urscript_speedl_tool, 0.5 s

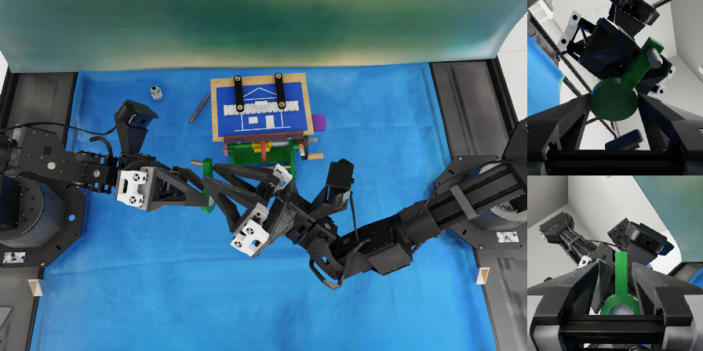R -60 471 179, -81 -29 51, 27 58 77, 31. L -85 514 166, 96 -13 -25, -22 -90 -37, 43. Camera 771, 0 93 36, 100 0 0

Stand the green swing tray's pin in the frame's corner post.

speedl(in_tool([0.000, 0.000, 0.006, -0.01, 0.00, 0.00]), a=5) # right
rq_move(132) # right
speedl(in_tool([0.000, 0.000, 0.000, 0.00, 0.00, 0.00]), a=5) # left
rq_move(135) # left
